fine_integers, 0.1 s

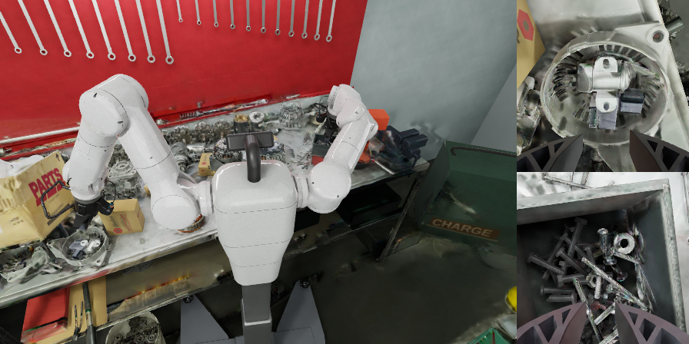R 569 -436 147, 19 4 -98, 84 -52 14, 19. L 146 559 171, 9 36 -93, -99 17 -3, 39. Camera -577 62 958, 76 -10 -65, -13 -99 0
56938,-43554,14704,26689,15125,2824,1886,14621,55934,17098,-18233,21403,3139,3913

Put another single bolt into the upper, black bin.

58222,-40655,16455,26677,14853,2840,1960,14648,55961,17106,-18226,21401,3137,4046
